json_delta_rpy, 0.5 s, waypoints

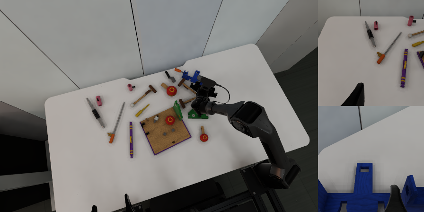R 498 -262 53, 63 -61 -49, -69 -72 1, 55. L 122 307 298, 88 -4 -47, -2 -100 5, 100. Camera 197 119 916, 29 -10 -95, -33 -94 0

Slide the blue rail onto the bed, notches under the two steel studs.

{"right": {"position": {"x": 9.2, "y": -6.5, "z": -6.4}, "rotation": {"roll": 0.6, "pitch": -0.1, "yaw": 0.7}, "grip": 0.53}}
